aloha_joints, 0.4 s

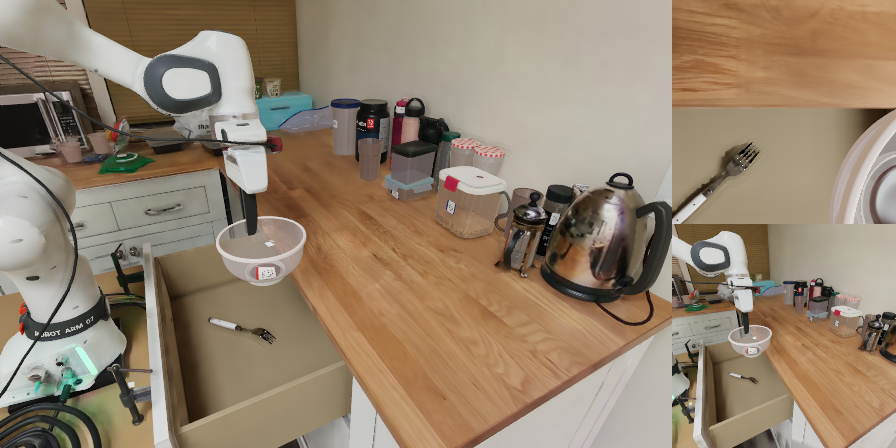R joints -7 -36 -1 -154 -13 119 46, 344 -89 136, -2 -17 -98, -5 -98 17, 9. Camera 184 -720 484, 43 77 -48, 87 -49 0
[-0.123, -0.633, -0.019, -2.690, -0.231, 2.083, 0.808, 0.11]

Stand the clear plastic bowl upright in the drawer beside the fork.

[-0.202, -0.752, -0.107, -2.950, -0.330, 2.256, 0.745, 0.00]
